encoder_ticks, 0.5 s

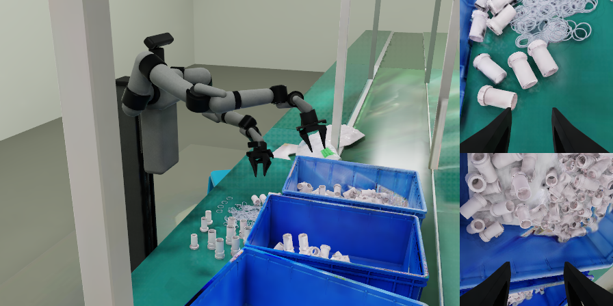R joints -66 12 -48 -67 -45 17 -81, 646 -77 271, 36 -15 -92, 88 38 28, 43. L joints 1 53 -22 -134 -5 24 -51, 403 42 91, 21 -69 -69, -97 -8 -22, 33. Camera 894 -1727 848, -31 89 -34, 94 33 0
1302,2186,1501,1286,1541,2242,1125,43,2064,2647,1792,528,1987,2321,1468,33

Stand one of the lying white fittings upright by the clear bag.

1302,2186,1501,1286,1541,2242,1125,44,2124,2549,1787,556,2053,2403,1609,33
